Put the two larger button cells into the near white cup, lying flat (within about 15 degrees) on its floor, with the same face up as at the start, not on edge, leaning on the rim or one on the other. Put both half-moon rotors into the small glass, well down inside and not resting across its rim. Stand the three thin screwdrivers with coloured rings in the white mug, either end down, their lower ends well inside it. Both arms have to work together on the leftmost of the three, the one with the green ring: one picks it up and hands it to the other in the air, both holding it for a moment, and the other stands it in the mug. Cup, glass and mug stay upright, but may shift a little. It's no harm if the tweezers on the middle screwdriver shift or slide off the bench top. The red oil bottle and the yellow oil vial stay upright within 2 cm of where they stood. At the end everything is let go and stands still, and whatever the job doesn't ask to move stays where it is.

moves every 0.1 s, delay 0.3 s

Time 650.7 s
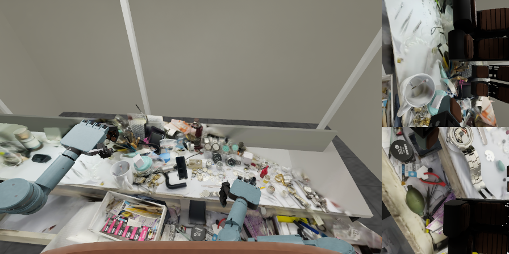C539 R547671337478596484419473447128e585616274 L419613365497597526490474596035e347574277 E500539

R499499498
R500499498
R500500498
R499501499
R499502500
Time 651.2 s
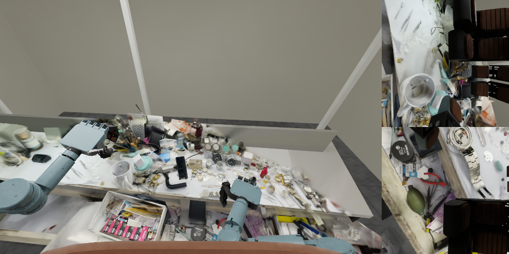C539 R547671337478596485419473447128e586616274 L419613365497597526490474596035e347574277 E500539

hold
R500501500
R499502500
hold
hold
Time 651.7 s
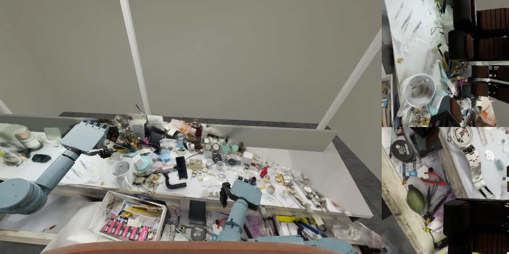C539 R548671336479596485419474448128e586616274 L419613365497597526490474596035e347574277 E500539

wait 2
R500501499
hold
R500502499
hold
R500502499
